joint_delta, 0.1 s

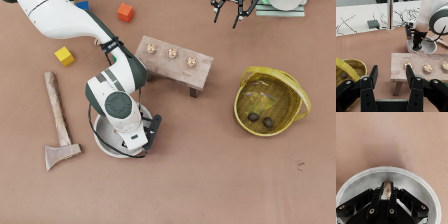R joints 28 64 11 -58 -11 120 -33, 634 -86 25, -2 0 -100, 95 -32 -2, 26. L joints -111 -65 57 -165 116 107 -101, 360 199 331, 82 -29 -49, -32 -95 3, 55. Camera 873 49 1033, -31 -2 -95, -3 100 -1

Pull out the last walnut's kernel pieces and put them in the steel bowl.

R501501496497496514502474 L497509493489487490496499
